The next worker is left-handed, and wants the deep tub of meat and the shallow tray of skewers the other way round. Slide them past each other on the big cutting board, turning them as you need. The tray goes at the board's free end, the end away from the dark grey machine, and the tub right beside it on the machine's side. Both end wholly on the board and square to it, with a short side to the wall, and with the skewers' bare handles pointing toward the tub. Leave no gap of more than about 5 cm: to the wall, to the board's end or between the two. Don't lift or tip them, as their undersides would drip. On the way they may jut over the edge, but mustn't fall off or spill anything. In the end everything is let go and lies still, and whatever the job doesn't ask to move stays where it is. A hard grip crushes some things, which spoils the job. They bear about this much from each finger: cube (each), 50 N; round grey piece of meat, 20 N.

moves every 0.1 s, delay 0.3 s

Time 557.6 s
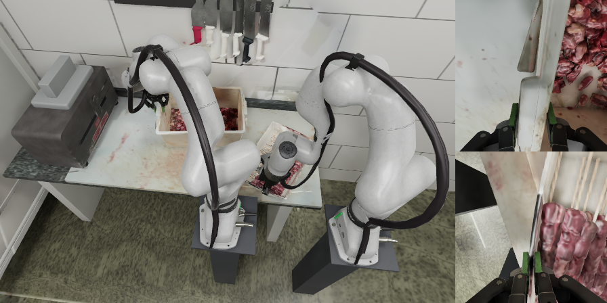C554 R541783403487599503533501595010e587621407 L406756505506599491599495515036e456627425

R523497501503496498490 L461520452500496506490e493497493
R526496501503495497490 L460522446500495506490
R529498501503494497490 L461523444499495505490
R530496502504494497490 L465525445498495505490
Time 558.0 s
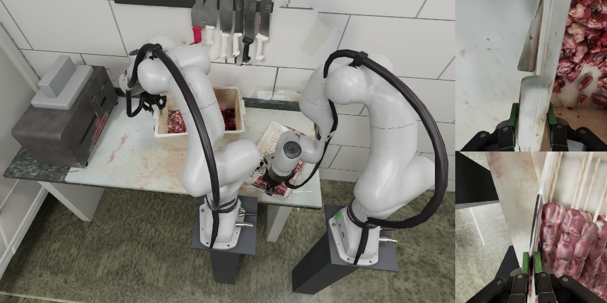C554 R544782403486599502530502595009e589621408 L403756499506600493598495520037e456625423

R531498503504494498490 L467522446498496504490e493498493
R532497504504494498490 L467524442498495505490
R531497505504495498490 L468522438497494504490e493495491
R526496506504496498490 L468522440497495504490
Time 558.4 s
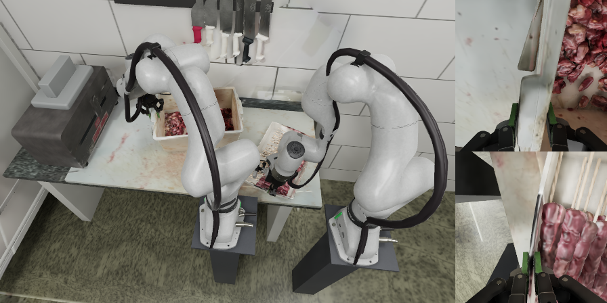C554 R548782402487599502526502597010e591620409 L401756494506600494597496525037e455622421

R526493507504495498490e516488496 L471521440497495504490
R530494508504494498490 L471521439497495504490e495495492
R531496510504494498490 L472521433497493504490
R526496510504495498490 L471521434497494504490e496494491
